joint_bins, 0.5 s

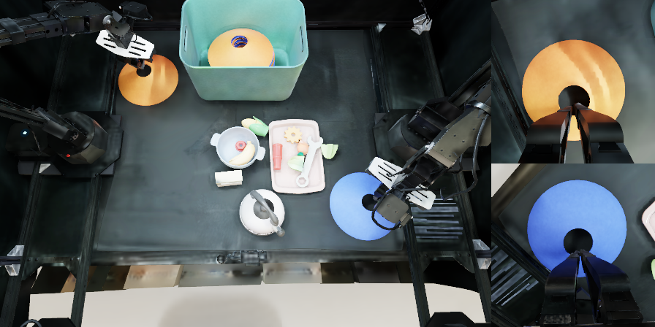R joints 49 -27 54 0 49 -1, -179 -324 85, -18 14 -97, 62 78 0, 0. L joints 54 -13 45 3 50 -19, 224 318 77, 16 -6 -99, -33 -94 0, 0. Camera -318 18 814, 31 -1 -95, -1 -100 1

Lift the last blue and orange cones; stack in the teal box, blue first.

128 128 128 128 128 127 0 128 128 128 128 128 128 0
